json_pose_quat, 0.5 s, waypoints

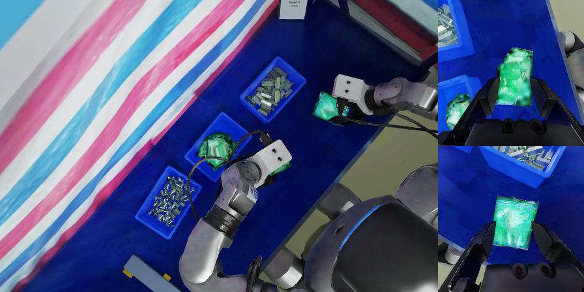R 183 -252 61, 39 32 -86, 49 -87 -10, 58. L 203 -37 66, -20 -49 -85, -97 25 8, 48. Camera 236 95 890, 10 -10 -99, -72 -70 0
{"right": {"position": [0.183, -0.252, 0.061], "rotation": [0.113, -0.937, -0.231, -0.237], "gripper": 0.058}, "left": {"position": [0.203, -0.037, 0.066], "rotation": [0.237, 0.599, -0.753, 0.134], "gripper": 0.048}}

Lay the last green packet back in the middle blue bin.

{"right": {"position": [0.196, -0.248, 0.103], "rotation": [0.163, -0.922, -0.218, -0.275], "gripper": 0.018}, "left": {"position": [0.203, -0.037, 0.101], "rotation": [0.293, 0.604, -0.732, 0.120], "gripper": 0.004}}
